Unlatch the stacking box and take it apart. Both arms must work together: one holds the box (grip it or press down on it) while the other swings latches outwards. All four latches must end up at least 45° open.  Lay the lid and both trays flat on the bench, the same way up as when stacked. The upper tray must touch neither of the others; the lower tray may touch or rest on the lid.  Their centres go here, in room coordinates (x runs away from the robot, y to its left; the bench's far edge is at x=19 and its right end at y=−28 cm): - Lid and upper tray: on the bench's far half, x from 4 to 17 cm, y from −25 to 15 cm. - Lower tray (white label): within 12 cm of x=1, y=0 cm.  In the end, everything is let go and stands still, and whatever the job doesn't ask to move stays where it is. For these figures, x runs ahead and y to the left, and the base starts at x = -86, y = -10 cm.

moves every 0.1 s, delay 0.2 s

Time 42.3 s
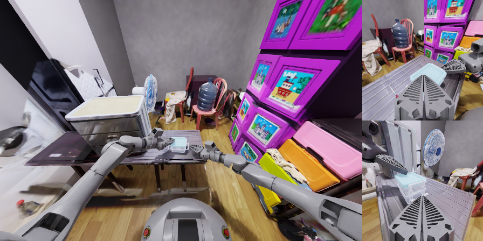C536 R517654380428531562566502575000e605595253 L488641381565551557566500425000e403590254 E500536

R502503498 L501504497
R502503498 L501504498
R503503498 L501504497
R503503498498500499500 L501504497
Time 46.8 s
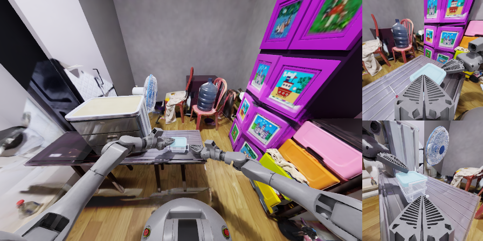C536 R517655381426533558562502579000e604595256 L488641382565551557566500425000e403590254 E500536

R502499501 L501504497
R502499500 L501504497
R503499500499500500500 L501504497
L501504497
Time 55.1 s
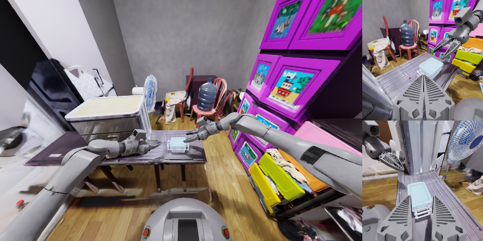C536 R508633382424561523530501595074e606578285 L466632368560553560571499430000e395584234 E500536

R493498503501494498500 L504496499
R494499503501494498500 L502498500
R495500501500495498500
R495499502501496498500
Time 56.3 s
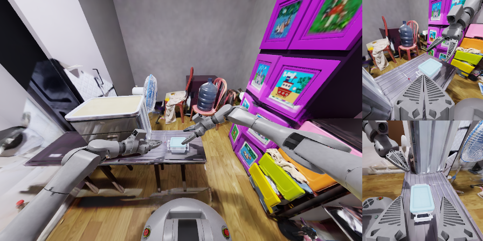C536 R503631382425566509513502599119e598574295 L467631367561552560571499429000e395583234 E500536

R497502501500496498500
R497502500500496498500
R497501501501497498500
R498502501501497498500
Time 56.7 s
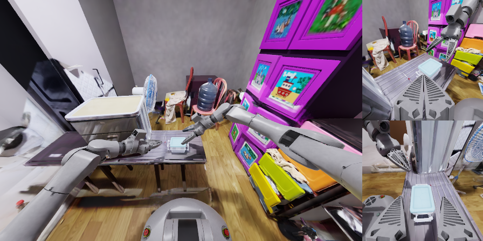C536 R502631382426567505509502600119e595573298 L467631367561552560571499429000e395583234 E500536

R498503501501497498500
R499502501
R499503500e502494504
R500504500e502495503
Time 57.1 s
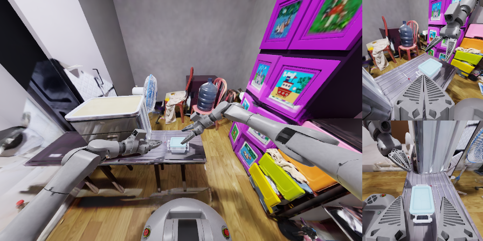C536 R501631382426568503506502600119e594572300 L467631367561552560571499429000e395583234 E500536

R501499503
R501500502
hold
hold
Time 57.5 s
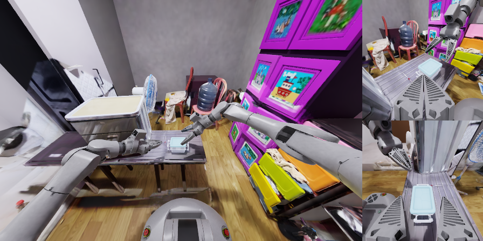C536 R501632382427568503505502600119e594571300 L467631367561552560571499429000e395583234 E500536

hold
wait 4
R496505500500499499500
R491510500
R488511500499498498500
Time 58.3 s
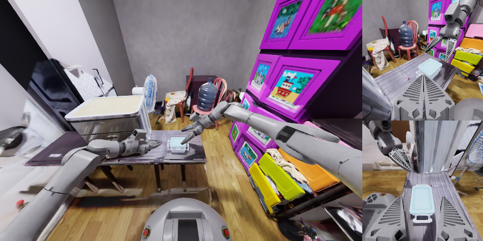C536 R501631382427568503505501600119e594571300 L467631367561552560571499429000e395583234 E500536

R488512500
R488510500500499498500
R489511499
R490511499500499498500
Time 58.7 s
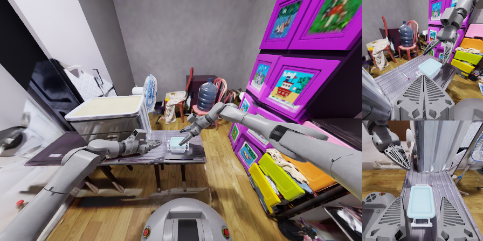C536 R497635383428570502504502600119e589571302 L467631367561552560571499429000e395583234 E500536

R495508499e497496504
R495507499e498496504
R493504502
R493506500
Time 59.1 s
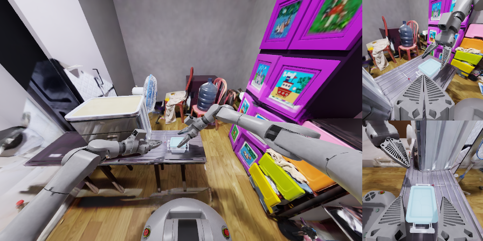C536 R494639382430572501503501600119e587571303 L467631367561552560571499429000e395583234 E500536

R492507498
R493507497
R494508497
R494509497
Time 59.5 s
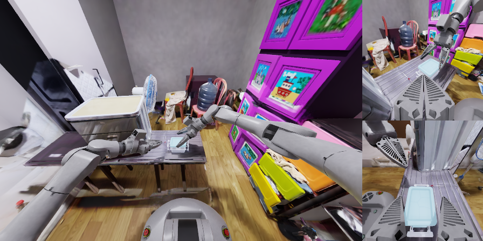C536 R492641384430572502503501600119e585571304 L467631367561552560571499429000e395583234 E500536

R496508496
R497506496499499499480
R499505496499499499480
R499504497499499499492
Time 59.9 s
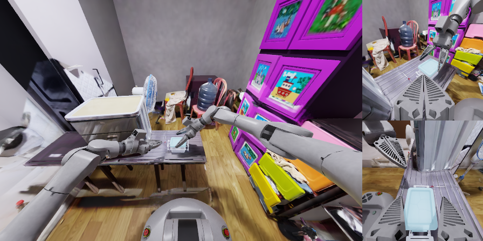C536 R490642384430571502503501600113e584572304 L467631367561552560571499429000e395583234 E500536

R500502498
R500502498
R500502499
hold
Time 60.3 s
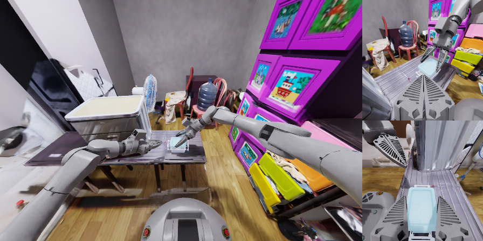C536 R490643383430572501503502600098e583572304 L467631367561552560571499429000e395583234 E500536

R500501500500500500480
R500501500500500500480
R500501500500500500487
R500501500500500500487
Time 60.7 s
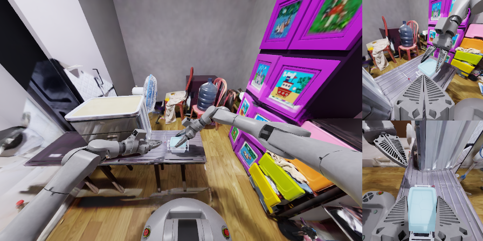C536 R490643383431572500502502600092e583572304 L467631367561552560571499429000e395583234 E500536

R500501500500500500487
R500495500
R500489500
R501485501
R501487501
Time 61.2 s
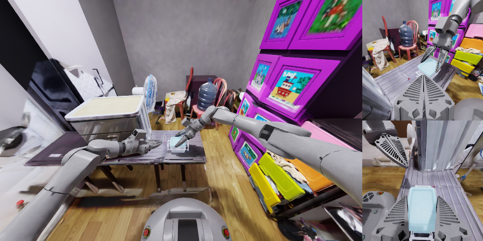C536 R490642382431572500502501600092e583572304 L467631367561552560571499429000e395583234 E500536

R500491502
R499494502
R498495501
R498495501
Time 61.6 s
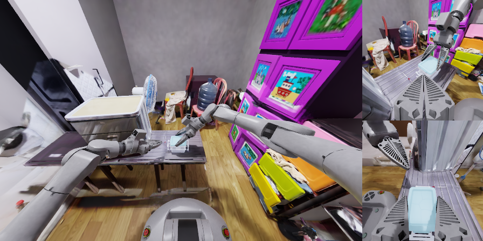C536 R490640382431573500501501600092e584570305 L467631367561552560571499429000e395583234 E500536

R498495502
R499498501
hold
hold
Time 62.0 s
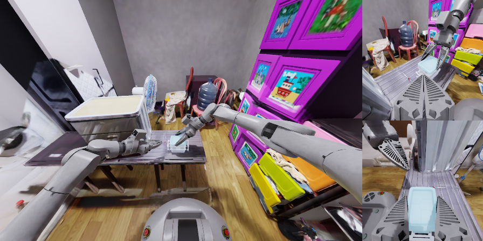C536 R490639382431572500502501600092e585570305 L467631367561552560571499429000e395583234 E500536

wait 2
R500500507500507500490
R500501513500513500490
R502505508499511500490
R502507507499511500490
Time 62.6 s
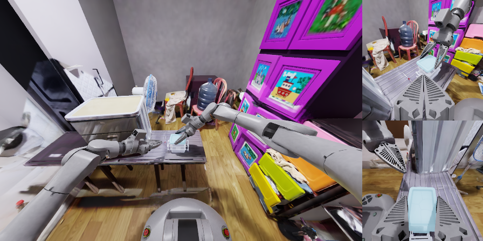C536 R490637385431572506509501600092e586571304 L467631367561552560571499429000e395583234 E500536

R501505512500514500490
R501506508499512499490
R501507506499511499490
R501505510499514500490
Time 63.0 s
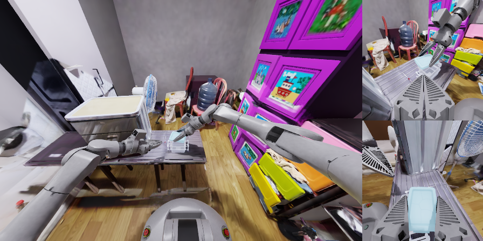C536 R490637391432571518526500596092e588573302 L467631367561552560571499429000e395583234 E500536

R500506507499511500490
R500508506499511500490
R498505510499514500490
R498507506499511499490
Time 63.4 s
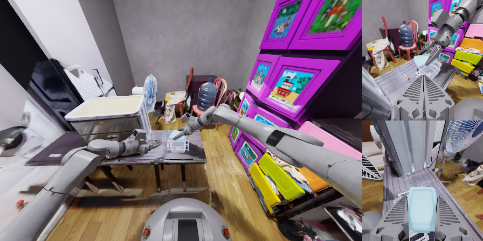C536 R491637396437572530543501590092e587576300 L467631367561552560571499429000e395583234 E500536

R497507505499510500490
R498505509499513500490
R498507506499511500490
R496507504499511500490
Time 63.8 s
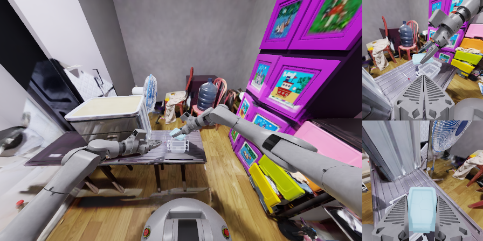C536 R492637401443571541559500581092e583580298 L467631367561552560571499429000e395583234 E500536

R498506509499513500490
R495507505499510500490
R496507505499511500490
R497506509499514501490
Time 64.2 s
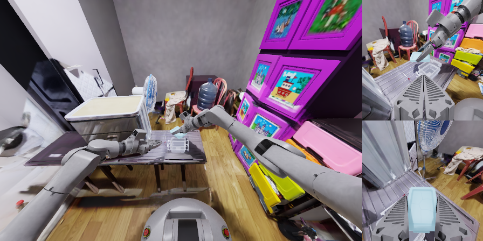C536 R492637406452571551572500569092e575584296 L467631367561552560571499429000e395583234 E500536

R495507505498511501490
R494508504498510500490
R497506509499513500490
R495505506499511500490
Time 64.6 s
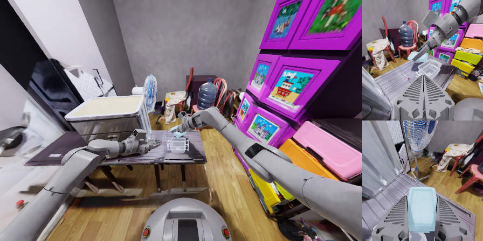C536 R492637411461571558583501555092e565587295 L467631367561552560571499429000e395583234 E500536

R495509504499509500490e485500498
R498511508499509500490e488499499
R499509512500509500490
R496509510501506501490
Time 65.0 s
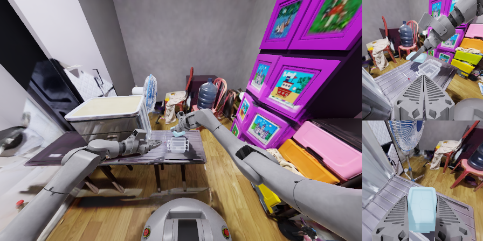C536 R492640414471572563591501541092e556587293 L467631367561552560571499429000e395583234 E500536

R498511510501503500490
R501514509
R499513508501501499490
R500511509
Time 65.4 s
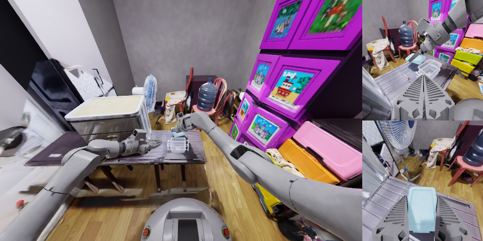C536 R492645417475573564594502534092e552586293 L467631367561552560571499429000e395583234 E500536

R499511508501501500490
R500507506
R500507505
R500508505
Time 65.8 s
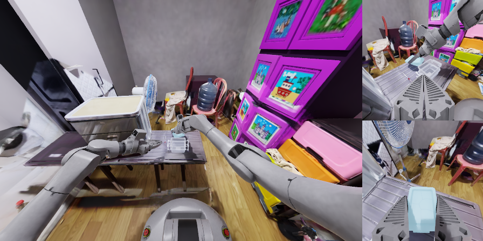C536 R492649419476572564594503533092e550585294 L467631367561552560571499429000e395583234 E500536

R500508505
R499507504
R499506504
R500506504
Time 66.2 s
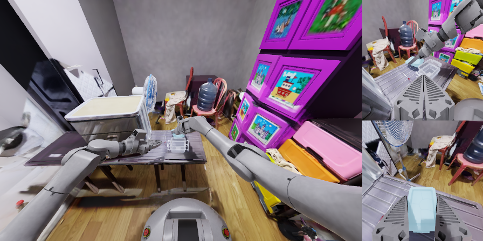C536 R492653420476572564595503532092e550585294 L467631367561552560571499429000e395583234 E500536

R500505504
R500505504
R499504504
R499504504
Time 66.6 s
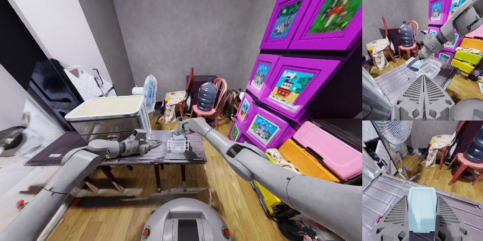C536 R492655421476572564595503532092e549585294 L467631367561552560571499429000e395583234 E500536

R499503503
R500502503
R500502503
R500502503
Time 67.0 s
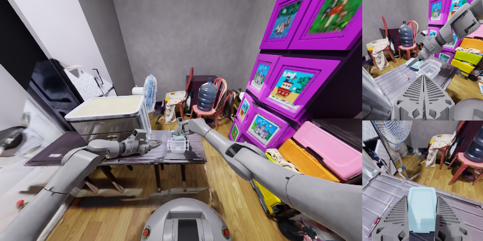C536 R492657422476572564595503532092e548584295 L467631367561552560571499429000e395583234 E500536

R499502503
R499502503
R499502503
R500502503
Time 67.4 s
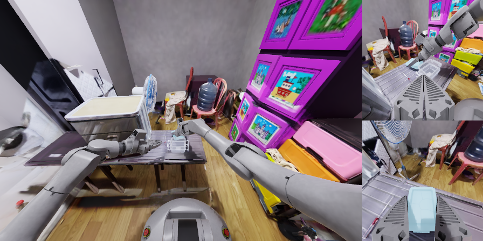C536 R492658422476572564595503532092e548584295 L467631367561552560571499429000e395583234 E500536

R500502503
R500502503
R499501503
R499501503
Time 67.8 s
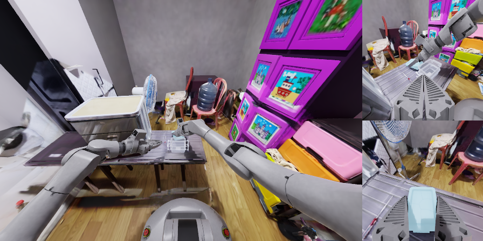C536 R492659422476572564595503532092e548584295 L467631367561552560571499429000e395583234 E500536

R499502503
R500502502
R500500502
R500500502
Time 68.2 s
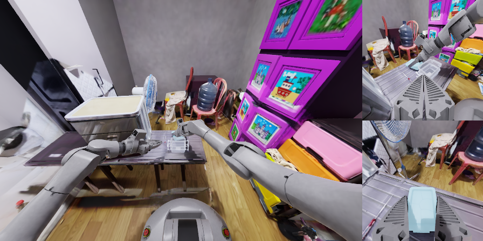C536 R492660423476572564595503532092e547583295 L467631367561552560571499429000e395583234 E500536

R500500502
R500500502
hold
hold
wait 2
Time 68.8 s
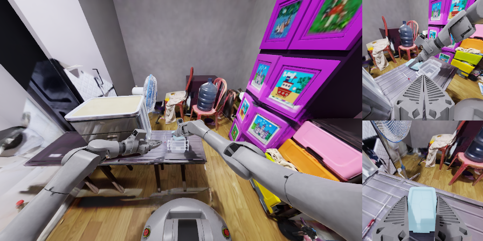C536 R492660423476572565595502533092e547583295 L467631367561552560571499429000e395583234 E500536

R499500500500500500523
R500501500500500500523
R500495500500500500522
R500489500500500500509
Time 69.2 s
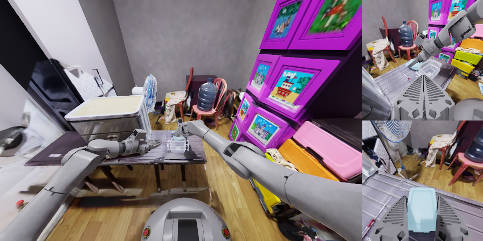C536 R491660423476572565594502533104e547583295 L467631367561552560571499429000e395583234 E500536

R501488499500501500505
R502491499
R502493495
R503493492
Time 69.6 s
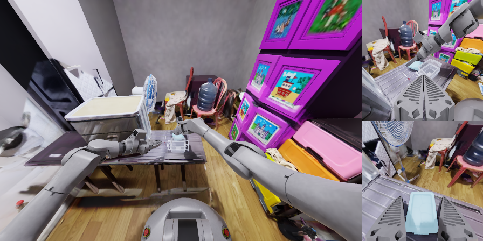C536 R491655424476571567594500533118e548584295 L467631367561552560571499429000e395583234 E500536

R503492491498500500500
R502492491
R502491491
R503491491498499501500
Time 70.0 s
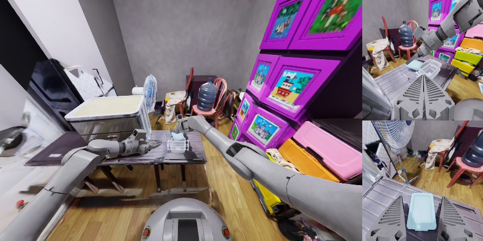C536 R491649423477571567594500533119e549584295 L467631367561552560571499429000e395583234 E500536

R503492491
R503495493
R502496491499499501500
R503494490499497501500
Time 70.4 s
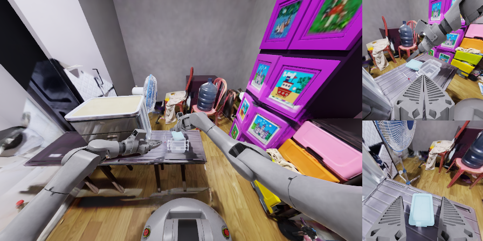C536 R492644421476571566594501534119e551585295 L467631367561552560571499429000e395583234 E500536

R505493489498497500500
R504493489498497500500
R503492489499496501500
R504495487499493501500
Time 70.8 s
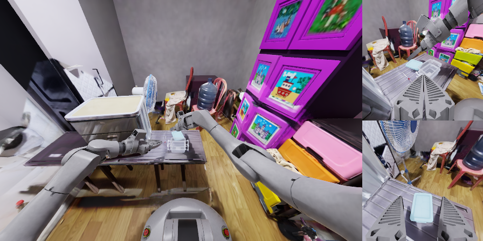C536 R492639418473571565593500538119e555586294 L467631367561552560571499429000e395583234 E500536

R505498485498491501500
R506499484499489500500
R505500489499493500500e525497504
R507500490499492500500e528494505
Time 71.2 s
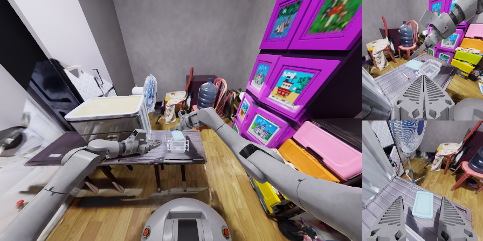C536 R493636413465571562588502547119e562587295 L467631367561552560571499429000e395583234 E500536

R506497490500488500500
R507497490501488500500
R509496491501488500500
R508497489501487500500
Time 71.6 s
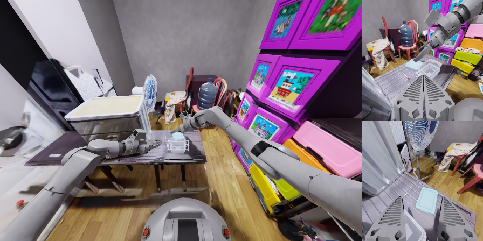C536 R493637408456571555580503560119e573585296 L467631367561552560571499429000e395583234 E500536

R510496492501489500500
R509496491501488500500
R507496490501487500500
R508496492501488501500
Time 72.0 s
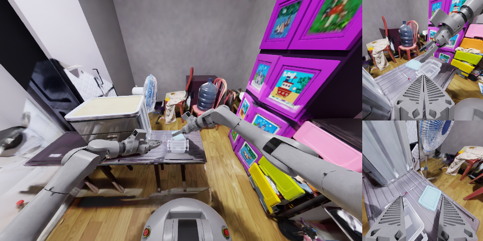C536 R495636402446571546567503574119e584581297 L467631367561552560571499429000e395583234 E500536

R508496491501488501500
R508497490501487500500
R507496491501488500500
R506495492501489500500
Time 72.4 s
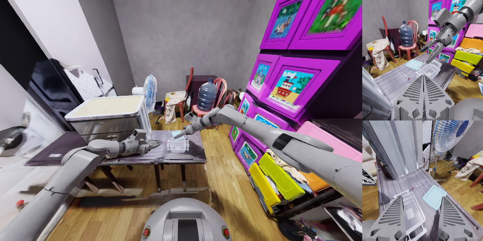C536 R496636396437570535551503586119e592577297 L467631367561552560571499429000e395583234 E500536

R506497492501490501500
R505497493501490501500
R505498494500492500500
R504497495500493500500
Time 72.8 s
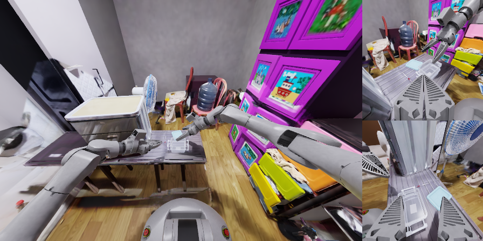C536 R498634392432569524536502593119e595573298 L467631367561552560571499429000e395583234 E500536

R503498495501493500500
R503499495501493500500
R503499495500494501500
R502498496500495501500
